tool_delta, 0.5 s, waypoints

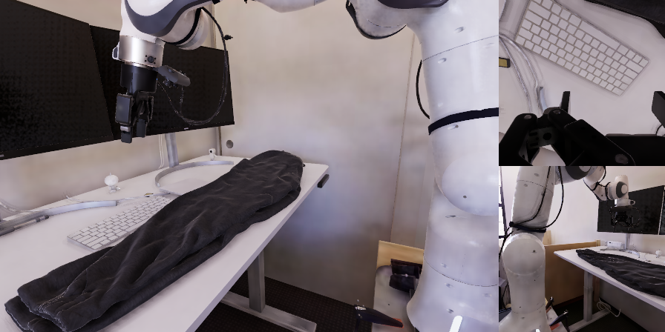R -280 72 583, -23 97 0, 4 1 -100, 80. Camera 297, -1 25 97, 100 4 0

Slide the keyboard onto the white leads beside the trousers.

R559453443510500552506
